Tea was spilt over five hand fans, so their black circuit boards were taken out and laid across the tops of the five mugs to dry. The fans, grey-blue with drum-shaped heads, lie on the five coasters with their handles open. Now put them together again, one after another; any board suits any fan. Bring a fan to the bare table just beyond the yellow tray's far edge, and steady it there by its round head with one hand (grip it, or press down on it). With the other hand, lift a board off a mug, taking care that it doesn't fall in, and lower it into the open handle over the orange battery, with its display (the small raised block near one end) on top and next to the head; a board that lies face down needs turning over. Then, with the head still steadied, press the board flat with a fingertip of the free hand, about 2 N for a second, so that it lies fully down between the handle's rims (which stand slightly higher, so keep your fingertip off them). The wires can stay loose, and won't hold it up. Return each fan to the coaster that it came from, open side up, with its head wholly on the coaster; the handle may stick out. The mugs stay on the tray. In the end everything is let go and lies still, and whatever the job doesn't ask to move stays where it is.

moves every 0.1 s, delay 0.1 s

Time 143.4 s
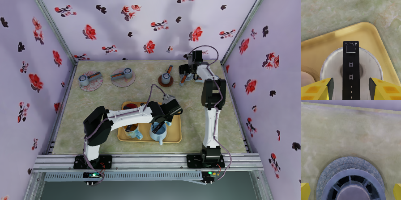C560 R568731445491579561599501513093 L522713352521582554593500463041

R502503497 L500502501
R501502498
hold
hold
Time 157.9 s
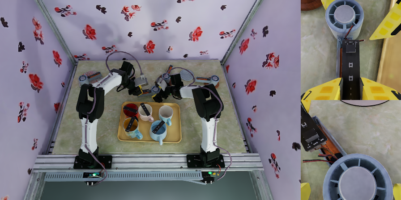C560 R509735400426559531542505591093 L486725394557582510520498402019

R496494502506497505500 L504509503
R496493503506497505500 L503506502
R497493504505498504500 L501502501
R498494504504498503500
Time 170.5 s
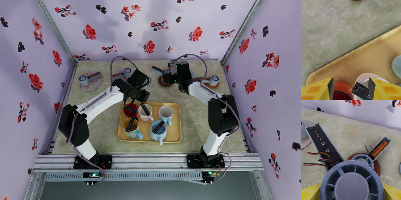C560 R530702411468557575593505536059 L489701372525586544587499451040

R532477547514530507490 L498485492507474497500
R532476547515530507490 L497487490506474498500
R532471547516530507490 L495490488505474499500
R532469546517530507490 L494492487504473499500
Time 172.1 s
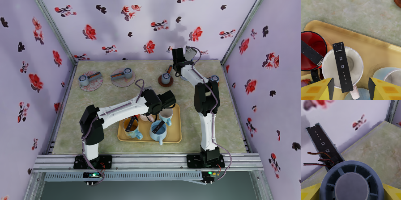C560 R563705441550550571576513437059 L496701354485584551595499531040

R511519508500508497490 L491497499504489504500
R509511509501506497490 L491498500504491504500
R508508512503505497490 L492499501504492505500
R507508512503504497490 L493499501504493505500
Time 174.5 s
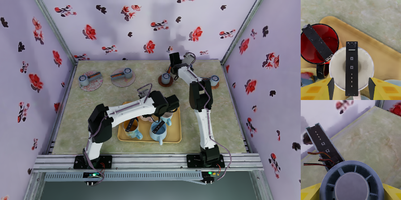C560 R566721442559553561570504428059 L494703353471582550587501549040

hold
R499504499
R499507499498499499490
R499509499
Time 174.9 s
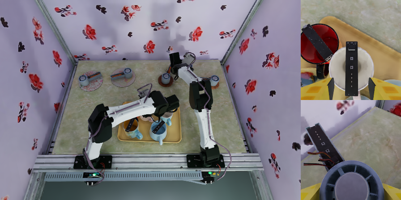C560 R566721443559552561570504429059 L494703353471582550587501549040

R499512498497500499490
R500513498497500499490
R500512498497500500490
R499510498
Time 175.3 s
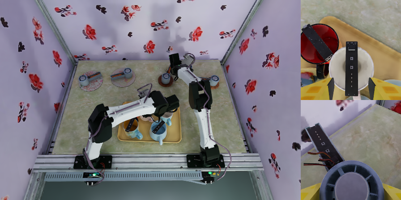C560 R566724443559553560570503429059 L494703353471582550587501549040

R499509498498500500490
R500508498
R500510497497500500490
R499511497497500500490
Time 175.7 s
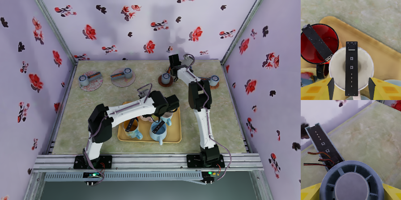C560 R566726443560554560570501429059 L494703353471582550587501549040

R500511497
R500512497497500499490
R499511497497500500490
R500511497
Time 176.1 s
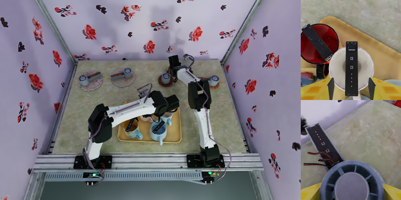C560 R566729442560554559570500429059 L494703353471582550587501549040

R500511497497500500490
R500511497
R500510497497500500490
R500511497497500499490
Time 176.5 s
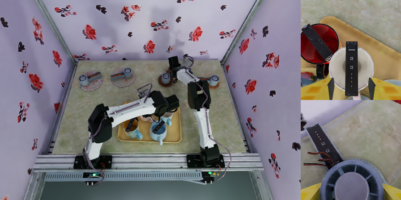C560 R566731442560555558570498429059 L494703353471582550587501549040

R500514496496500499490
R500516496496500499490
R500518495495499500490
R500521493494499500490
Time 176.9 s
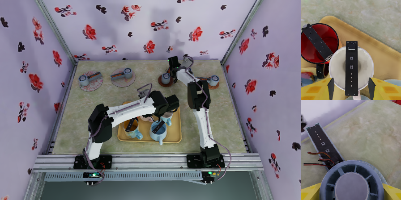C560 R567731443561554558570499428059 L494704353471582550587501549040

R499523492493499500490
R500526492493499499490
R500528491492499499490
R500500500500500500490
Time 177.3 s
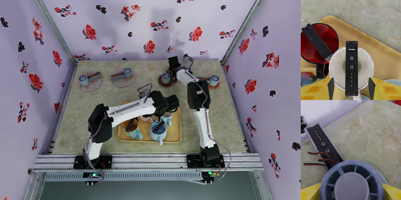C560 R567731443561553559569500428059 L494704353471582550587501549040

R500500500
hold
hold
R500502499
R500503499
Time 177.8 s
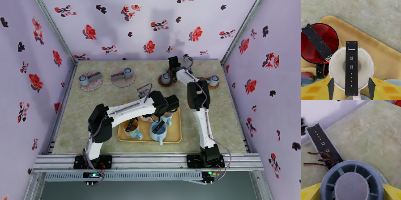C560 R567731443561552559569500428059 L494704353471582550587501549040

R500503498
R500503498
R500503498
R500503498499500500535
R500503498499500500535
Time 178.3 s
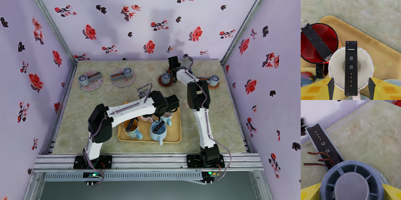C560 R567731444561552559569500428061 L494704353471582550587501549040

R500503498499500500530
R500503498
R500503498
R500503498
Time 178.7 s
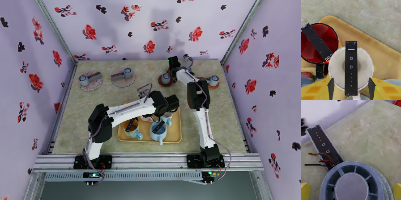C560 R567731444561552559569500428093 L494704353471582550587501549040

R500503498
R500503498
R500503498
R497486495498501500500
R493468492498502501500
R493448486497504502500
R494431482499505504500
R509438476498506504500
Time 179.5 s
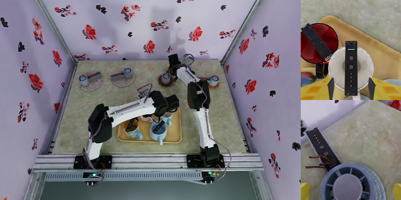C560 R567726442562555555567498426093 L494704353471582550587501549040

R522449471497506504500
R528457473498506505500
R537466474498507505500
R542474476498507506500
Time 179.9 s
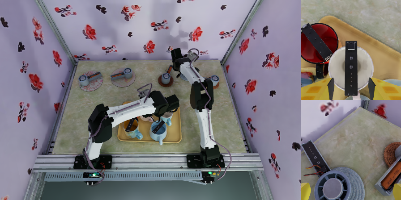C560 R572714436564558550563497423093 L494704353471582550587501549040

R539479476498506506500
R536477477499505507500
R534473478500504507500
R532471480501503507500
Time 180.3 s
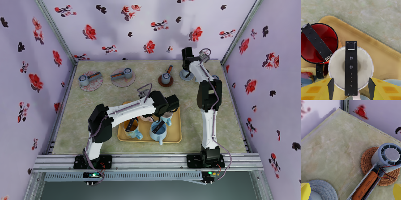C560 R586713430566562542557495418093 L494704353471582550587501549040

R533478479500504507500
R534487479499504507500
R532494479498503506500
R520494484498501505500
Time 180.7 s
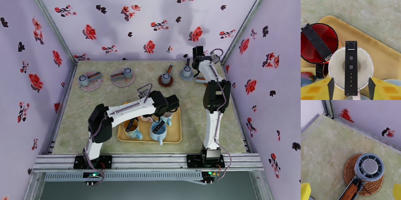C560 R599711425566566536551496414093 L494704353471582550587501549040

R509498490500500505500
R500498496502499504500
R497503496503499504500
R499501499504500504500
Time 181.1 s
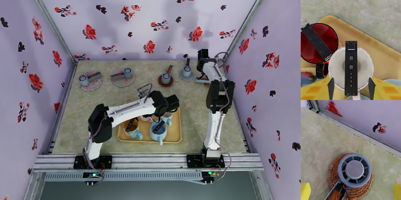C560 R604716421565570530549493413093 L494704353471582550587501549040

R500498501505501503500
R502494503506501503500
R502496502506502503500
R501499501505502503500
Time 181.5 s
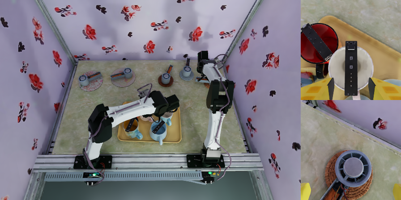C560 R605719420564571530548493413093 L494704353471582550587501549040

R501500501504502503500
R500502501504501503500
R500502501504501503500
R500502500503501503500
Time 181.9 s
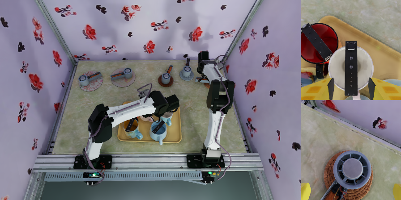C560 R605720420564571530547494412093 L494704353471582550587501549040

R499498501504501503500
R499497502504501503500
R498497502504501503500
R498497501503501503500
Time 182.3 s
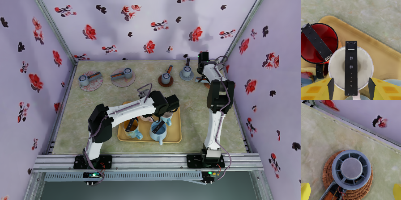C560 R606721420564571530547495412093 L494704353471582550587501549040

R499497501503500502500
R499496501
R500495500
R500492502
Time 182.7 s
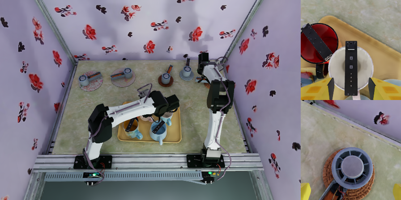C560 R605722420562572530547496412093 L494704353471582550587501549040

R500491501
R500491501
R500492500
R500494500
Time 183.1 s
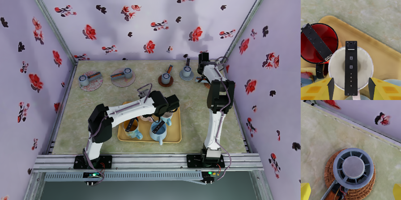C560 R605721420562572531547497412093 L494704353471582550587501549040

R500497500
hold
hold
hold
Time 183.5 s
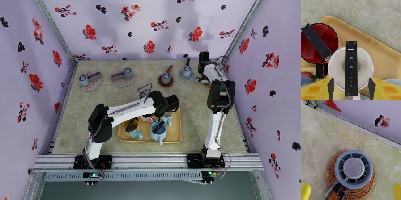C560 R605720420562572532547498412093 L494704353471582550587501549040

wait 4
R508508502 L498508502
R515515505 L498514503
R515515505 L497515503
R513522504 L494518503
R508529504496498500500 L494518503500501501500
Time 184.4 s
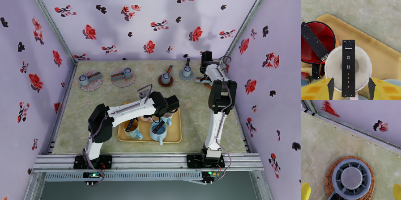C560 R609719421563570533545501411093 L495706353472582550588500548040

R504534505496498500500 L493519503
R503536505495498500500 L493516504
R504538503495498501500 L494511505
R504537501494498501500 L493509506
